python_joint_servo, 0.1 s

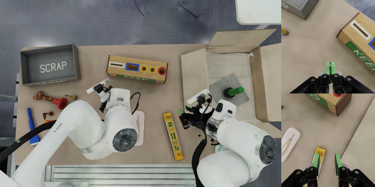R joints 34 -20 -10 -148 26 154 -23, 463 -171 146, 32 42 -85, 50 -84 -23, 36. L joints -10 2 -26 -124 41 131 -100, 530 134 125, 45 27 -85, 63 -77 8, 4. Camera 445 -2 904, 11 1 -99, 1 -100 -1
right.servo_j([0.598, -0.342, -0.176, -2.586, 0.447, 2.683, -0.397])
right.gripper.move(0.036)
left.servo_j([-0.172, 0.028, -0.459, -2.161, 0.723, 2.294, -1.752])
left.gripper.move(0.004)

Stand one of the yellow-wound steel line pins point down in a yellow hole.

right.servo_j([0.641, -0.354, -0.227, -2.535, 0.572, 2.575, -0.397])
right.gripper.move(0.030)
left.servo_j([-0.153, -0.007, -0.441, -2.167, 0.466, 2.365, -1.530])
left.gripper.move(0.000)
